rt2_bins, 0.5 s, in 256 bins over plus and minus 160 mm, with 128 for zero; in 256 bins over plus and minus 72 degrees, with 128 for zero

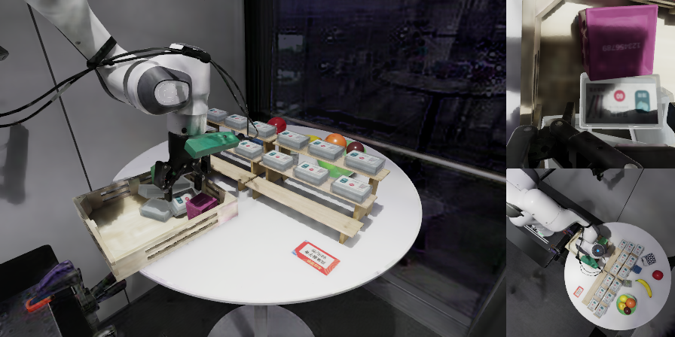R 476 61 50, -16 3 -99, -98 -11 16, 83. Camera 200 -490 453, 60 64 -49, 73 -69 -1

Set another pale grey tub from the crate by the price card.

0 127 128 118 128 128 128 0
